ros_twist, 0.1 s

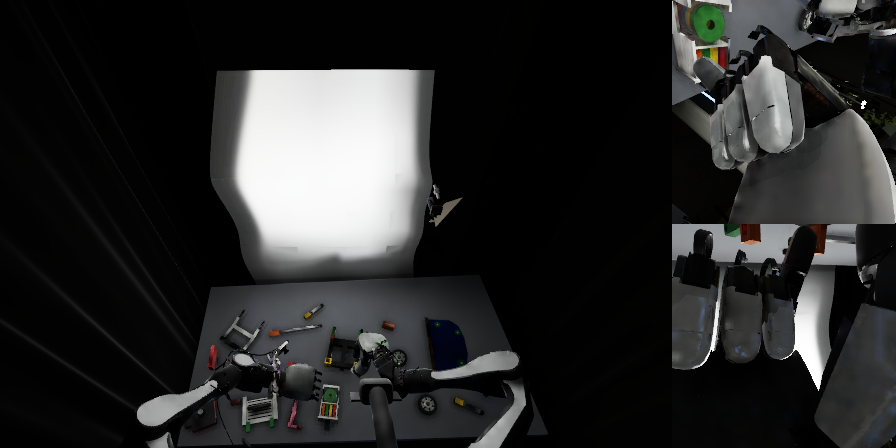R 381 -11 84, 3 72 -69, -98 16 13, 33, tips 31 103 75, 33 45 81, 25 75 10, 40 75 -2, 55 74 -18. L 298 171 117, -25 4 -97, -14 -99 -1, 50, tips 33 -112 71, 34 -37 74, 16 -73 11, 30 -72 -4, 44 -72 -18. Camera -56 55 1193, 70 -2 -71, -4 -100 -2

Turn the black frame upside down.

right_twist: {linear: {x: 0.004, y: 0.029, z: -0.032}, angular: {x: 0.03, y: 0.05, z: -0.07}}
right_gripper: {position: 0.030}
right_thumb: {thumb_x: 0.000, thumb_y: 0.000, thumb_z: 0.000}
right_index: {index_x: 0.000, index_y: 0.000, index_z: 0.000}
right_middle: {middle_x: 0.000, middle_y: 0.000, middle_z: 0.000}
right_ring: {ring_x: 0.000, ring_y: 0.000, ring_z: 0.000}
right_little: {little_x: 0.000, little_y: 0.000, little_z: 0.000}
left_twist: {linear: {x: 0.000, y: 0.000, z: 0.000}, angular: {x: 0.00, y: 0.00, z: 0.00}}
left_gripper: {position: 0.056}
left_thumb: {thumb_x: 0.000, thumb_y: 0.000, thumb_z: 0.000}
left_index: {index_x: 0.000, index_y: 0.000, index_z: 0.000}
left_middle: {middle_x: 0.000, middle_y: 0.000, middle_z: 0.000}
left_ring: {ring_x: 0.000, ring_y: 0.000, ring_z: 0.000}
left_little: {little_x: 0.000, little_y: 0.000, little_z: 0.000}
